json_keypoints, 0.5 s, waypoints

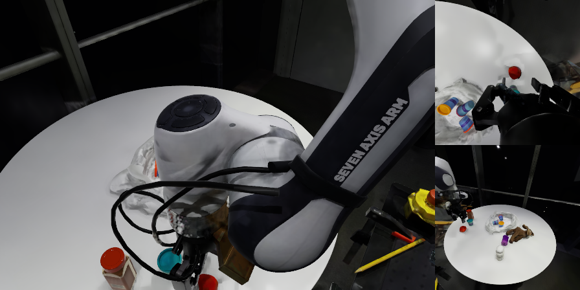R 425 279 101, -3 0 -100, -22 98 1, 73. Camera 254 444 608, 49 -58 -65, -77 -64 0
{"arm": {"points": [429.1, 278.3, 220.9, 435.7, 233.3, 100.4, 415.2, 324.2, 101.4]}}

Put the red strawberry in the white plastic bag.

{"arm": {"points": [428.0, 279.2, 142.1, 436.1, 234.0, 22.0, 417.8, 325.1, 22.3]}}
